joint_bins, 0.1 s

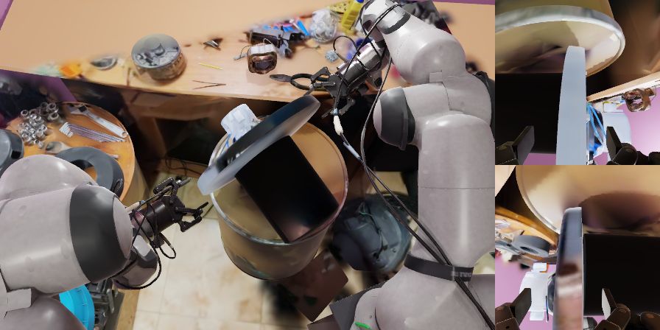R joints -19 65 -14 -65 55 78 17, 603 -364 101, -16 87 -46, -92 -30 -24, 82. L joints -11 35 7 -138 -115 110 6, 474 49 69, 36 -86 -35, 93 29 24, 81. Camera 90 44 998, 40 -15 -90, -35 -94 0

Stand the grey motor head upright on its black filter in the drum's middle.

129 127 128 126 128 129 128 211 128 129 127 129 126 129 128 212
